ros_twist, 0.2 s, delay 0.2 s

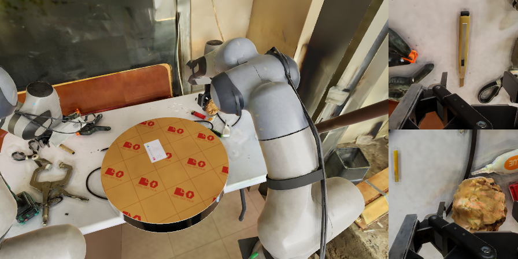R 712 -257 32, -1 -2 -100, -41 91 -1, 88. L 578 441 73, 25 27 -93, -75 66 -1, 74. Camera -187 -10 865, 67 -12 -73, -17 -99 0

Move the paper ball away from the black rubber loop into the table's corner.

right_twist: {linear: {x: 0.001, y: 0.001, z: -0.001}, angular: {x: 0.01, y: 0.01, z: -0.01}}
right_gripper: {position: 0.030}
left_twist: {linear: {x: -0.003, y: 0.058, z: -0.001}, angular: {x: -0.16, y: 0.14, z: -0.01}}
left_gripper: {position: 0.074}
